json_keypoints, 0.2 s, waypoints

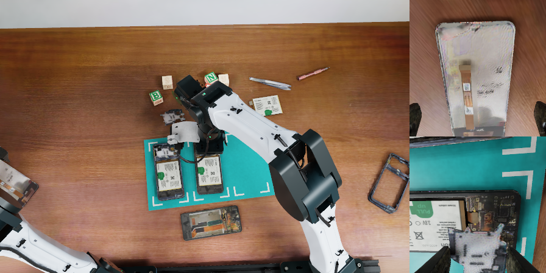R 329 15 54, -5 2 -100, 100 0 -5, 45. L 269 570 57, 0 -1 -100, 84 -55 0, 88. Camera 37 46 907, 35 -3 -94, -3 -100 1
{"right": {"points": [335.7, 12.8, 174.0, 296.9, 14.7, 55.8, 361.8, 14.8, 52.4]}, "left": {"points": [269.3, 570.8, 176.9, 314.0, 540.6, 56.9, 224.0, 599.6, 56.8]}}

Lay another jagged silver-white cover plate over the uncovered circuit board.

{"right": {"points": [343.7, 23.8, 169.5, 314.1, 22.5, 49.6, 372.8, 25.9, 49.5]}, "left": {"points": [269.1, 571.3, 177.0, 314.4, 540.4, 57.4, 224.0, 599.7, 56.7]}}
